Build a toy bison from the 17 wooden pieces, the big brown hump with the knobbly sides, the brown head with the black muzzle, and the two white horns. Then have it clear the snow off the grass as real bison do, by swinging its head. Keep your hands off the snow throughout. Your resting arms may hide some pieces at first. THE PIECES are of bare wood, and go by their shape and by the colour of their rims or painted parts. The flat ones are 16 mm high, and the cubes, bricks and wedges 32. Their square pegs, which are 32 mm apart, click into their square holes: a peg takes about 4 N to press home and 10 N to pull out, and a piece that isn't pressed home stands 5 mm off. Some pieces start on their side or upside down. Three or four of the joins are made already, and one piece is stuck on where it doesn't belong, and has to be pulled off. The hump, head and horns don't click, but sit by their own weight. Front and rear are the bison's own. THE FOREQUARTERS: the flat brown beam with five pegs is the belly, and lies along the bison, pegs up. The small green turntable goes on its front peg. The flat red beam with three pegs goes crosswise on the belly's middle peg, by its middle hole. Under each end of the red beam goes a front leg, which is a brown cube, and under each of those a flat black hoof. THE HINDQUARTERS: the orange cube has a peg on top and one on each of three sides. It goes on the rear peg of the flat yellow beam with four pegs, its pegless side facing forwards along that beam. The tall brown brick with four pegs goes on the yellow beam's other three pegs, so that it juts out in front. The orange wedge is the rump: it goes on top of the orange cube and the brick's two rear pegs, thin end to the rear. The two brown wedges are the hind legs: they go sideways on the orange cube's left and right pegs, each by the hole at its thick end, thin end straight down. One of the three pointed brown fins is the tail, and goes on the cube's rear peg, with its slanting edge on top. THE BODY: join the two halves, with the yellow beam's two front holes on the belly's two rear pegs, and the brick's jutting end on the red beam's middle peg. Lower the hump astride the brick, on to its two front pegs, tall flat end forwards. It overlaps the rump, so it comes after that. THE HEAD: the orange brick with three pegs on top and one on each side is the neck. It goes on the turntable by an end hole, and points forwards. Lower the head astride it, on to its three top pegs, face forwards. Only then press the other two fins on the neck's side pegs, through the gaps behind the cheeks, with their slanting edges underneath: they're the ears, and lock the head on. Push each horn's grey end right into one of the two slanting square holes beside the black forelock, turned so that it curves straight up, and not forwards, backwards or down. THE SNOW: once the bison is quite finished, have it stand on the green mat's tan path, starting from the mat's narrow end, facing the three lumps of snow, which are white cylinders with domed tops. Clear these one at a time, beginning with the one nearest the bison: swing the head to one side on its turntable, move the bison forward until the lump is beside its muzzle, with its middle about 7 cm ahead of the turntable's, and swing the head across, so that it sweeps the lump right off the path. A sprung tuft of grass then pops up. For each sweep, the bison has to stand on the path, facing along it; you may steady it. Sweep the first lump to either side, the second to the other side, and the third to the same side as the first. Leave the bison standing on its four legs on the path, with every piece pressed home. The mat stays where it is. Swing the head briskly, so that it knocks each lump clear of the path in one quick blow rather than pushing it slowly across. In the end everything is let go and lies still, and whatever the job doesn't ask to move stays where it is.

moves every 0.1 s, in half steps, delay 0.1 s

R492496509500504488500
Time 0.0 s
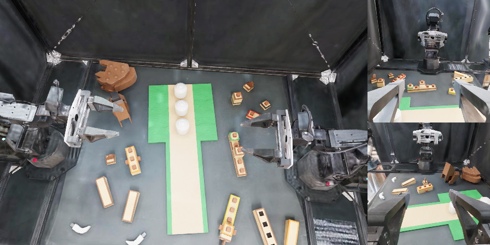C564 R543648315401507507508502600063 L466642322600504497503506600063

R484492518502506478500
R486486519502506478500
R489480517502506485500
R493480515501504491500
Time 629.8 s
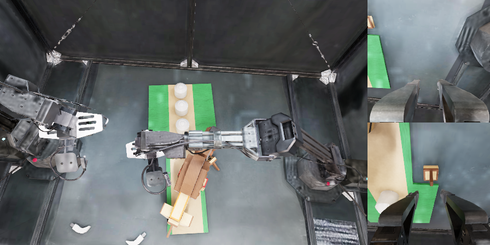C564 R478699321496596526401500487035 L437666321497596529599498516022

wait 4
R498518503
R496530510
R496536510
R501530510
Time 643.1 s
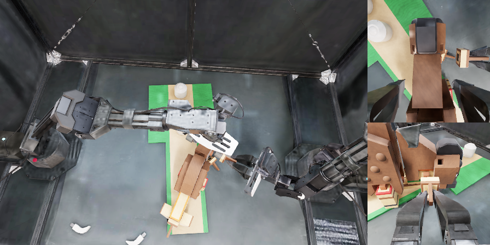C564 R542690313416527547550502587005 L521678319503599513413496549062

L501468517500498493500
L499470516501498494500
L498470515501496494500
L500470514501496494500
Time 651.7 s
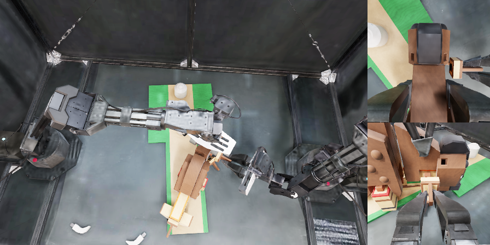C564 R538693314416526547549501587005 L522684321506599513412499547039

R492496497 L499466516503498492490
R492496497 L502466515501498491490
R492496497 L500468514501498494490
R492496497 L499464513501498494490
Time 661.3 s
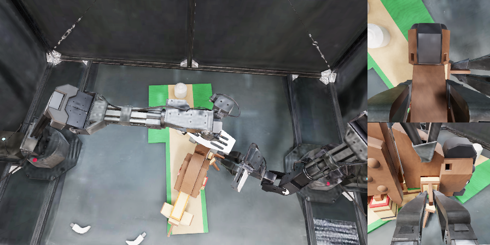C564 R533694317416526547550503587005 L522684322506599514412499547039

L504466509501500491490
R499496497 L504466509501500491490
R500496496 L504466509501498491490
R500496496 L503466511503498492490
R499496497 L504464509501500491490
R499496497 L504464509501500491490
R499496497 L504466509501500491490
R499496497 L504464509501498491490
R499496497 L503466511503498492490
R499496497 L504464509501500491490
R498496499502500501509 L505464508501500491490
R496496500 L504466509501498491490
R497498498 L504466509501498491490
R497498498 L504464509501500491490
L504464509501500491490
R497496498 L504464509501498491490
R497496498 L504464509501498491490
R497498498 L504464509501500491490
R497498498 L504466509501500491490
L504466509501498491490
L503466511503498492490
R497498498 L504466509501500491490
L504464509501500491490
L505466510501498491490
L505464510501498491490
R495494504 L508464495497500489490
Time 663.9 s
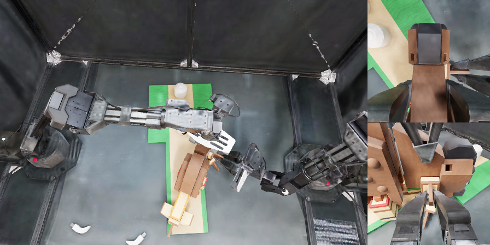C564 R533693317416526548550502587006 L522684322505599514412498547039

R491492511501502503500 L512464481496502488490
R488490516500504504500 L516464467492504486490
R486486522499504506509 L517462454489506484490
R490490520500504504500 L518462457492506483490
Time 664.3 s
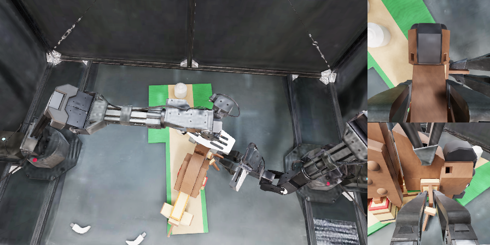C564 R532693317416525548550502587006 L522684322505599513411499546039

R491490518500506504500 L518462457493506484490
R493490515500506504500 L517464458493508484490
R495490516500506504500 L517464458493508484490
R495490516500506504500 L515464457495508485490
R497492512500504504500 L514464471497506486490
R497494508499504502500 L513464480499504487490
R497496505 L510464485500504488490
R500498504 L508466491502504489490
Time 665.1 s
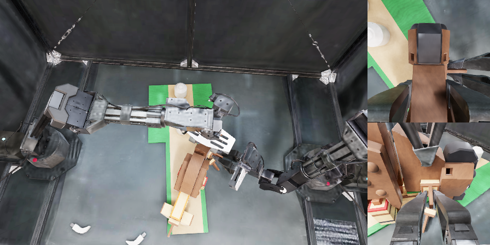C564 R531693318416525547549502587006 L522684322505599512411499546039

R500498500499502502500 L509466496502502489490
L509466494502502489490
R501500498 L507466500502502489490
R502500497497500501500 L507466504504502490490
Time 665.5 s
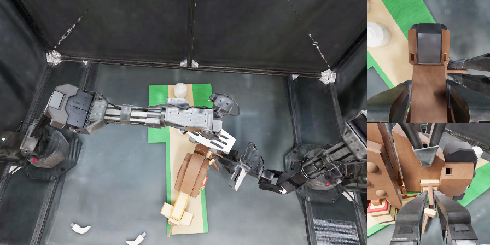C564 R531693318416525548550502587006 L522684322505599512411499546039

R502502497 L505466510505500492490
R502502497 L505466510504500490490
R502502497 L505466508503500492490
R502504497 L506466509503500492490
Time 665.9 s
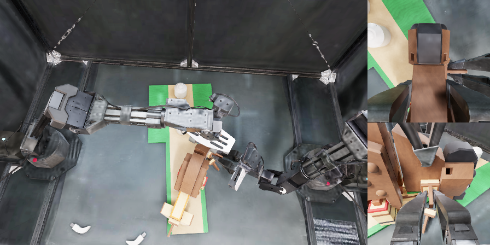C564 R531693318416525548550502587006 L522684322505599513411499546039

R502504497 L506468509503500492490
R504504498 L506468509502500489490
R504504498 L506468509502500489490
R504504498 L506468509502500489490
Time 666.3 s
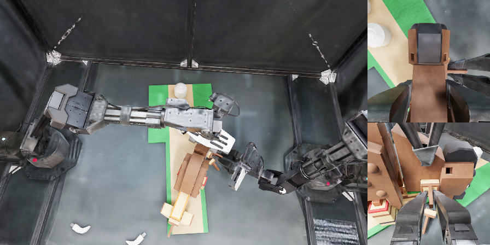C564 R531693318416525548550502586006 L521684322505599513411498546039

R504502498 L506466509502500489490
R502502497 L506466509501500491490
R502502497 L506468509503500492490
R502502497 L505468508503500492490
R503502495 L506468509501500491490
R502502497 L507468507501500491490
R508502495 L506468509502500489490
R513502491 L506468509502500489490
R516502489 L506466509501500491490
R519504488 L505468508503500492490
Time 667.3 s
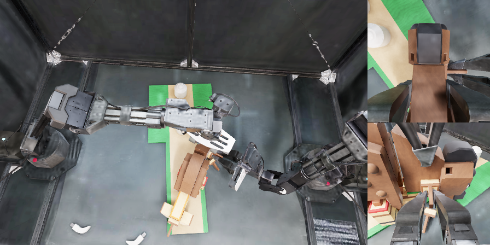C564 R531693318416525549551503586006 L522684322506599513411499546039

R518504490 L504468509503498492490
R516506493 L504466512503498492490
R512504496 L502468515503498492490
R514506497 L502468515503498492490
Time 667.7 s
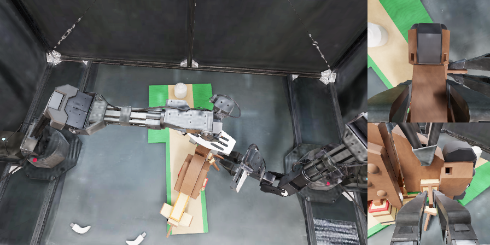C564 R532693316416524549551503586006 L522684321507599513412500547039

R512504496 L500468514503498492490
R514506497 L502468515503498492490
R511506497 L501468517503498495490
R511504497 L499466516503498495490
R511504497 L500468514501498494490
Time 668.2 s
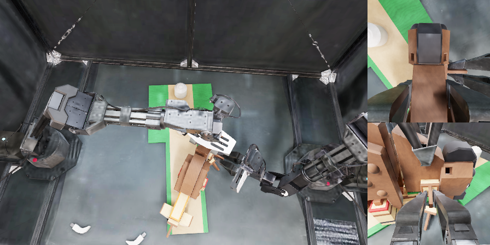C564 R532692316416524549551503586006 L522683321507599513412500547039

R511506497 L502470515503498492490
R513506499 L502468515503498492490
R513506499 L501470517501498494490
R511506497 L500470514501498494490
R511506497 L501474513501498494514
R513508499 L501480510501498494514
R513506499 L500482507501498494512
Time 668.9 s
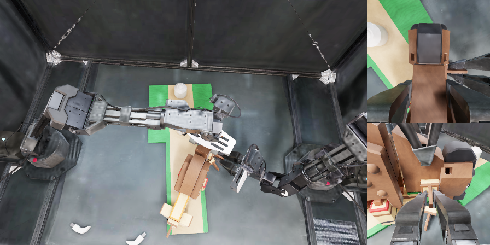C564 R532692316416524549551503586006 L522683321507599513412500547040

R513506499 L499480509503498495500
R512506500 L498476511503498495500
R512506500 L499476509503498495500
R512506500 L497476508
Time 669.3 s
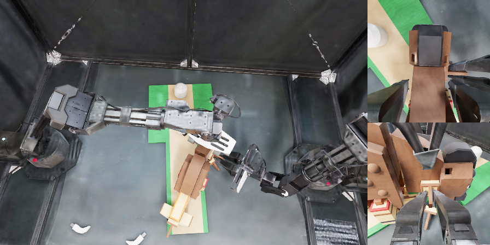C564 R532692316416524548550503586006 L523684321507599513412500547052

R512506500 L497476508
R512506500 L497476508
R512506500 L499476506
R512506500 L499476506
R512506500 L500476507
R512506500 L499476506
R512506500 L499476506
R512506500 L499476506
R512506500 L499476506
R512506500 L499476506
R512506500 L499476506
R509504501499498497514 L499476506
R504502500500500500514 L499476506
R506502501501500498509 L500476504
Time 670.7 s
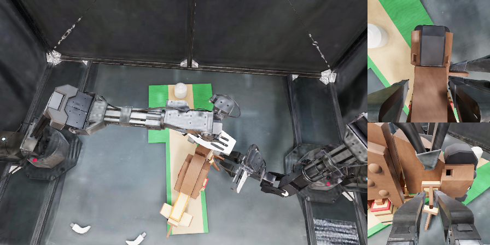C564 R532692316415524548550503587011 L522684322507599514411500546052

R507504504 L500476504
R508506503 L500478504
R507506504 L500476504
R507506504 L500476504
R507506504 L500478504
R508506503 L499478506
R508506503 L499478506
R507506504 L500476504
R507506504 L500476504
R507506504 L500474504
R508506503 L500476504
R508506503 L500474507
R507506504 L500476504
R507506504 L500474504
R508506503 L500476504
R507506504 L500474504
R507506504 L500476504
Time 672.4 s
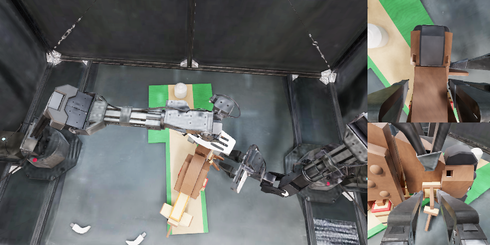C564 R532692316415523548550503587020 L522684322507599514411500546052

R508506505 L500480504
R507506504 L498486503
R508506503 L499494502
R507506504 L501496503
